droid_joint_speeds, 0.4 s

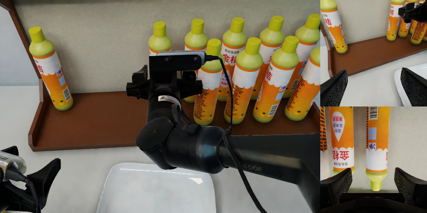R joints 51 124 -85 77 -55 -57, 469 26 190, 98 -2 -17, 1 100 -2, 71. L joints 16 51 -10 71 -35 -56, 261 245 175, 89 -29 -36, -32 -95 0, 76. Camera 22 32 550, 69 0 -72, -1 -100 -1

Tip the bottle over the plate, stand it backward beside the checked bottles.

[-0.01, -0.01, 0.01, -0.01, 0.01, 0.00, 0.27, 0.00, 0.00, 0.00, 0.00, 0.00, 0.00, 0.22]
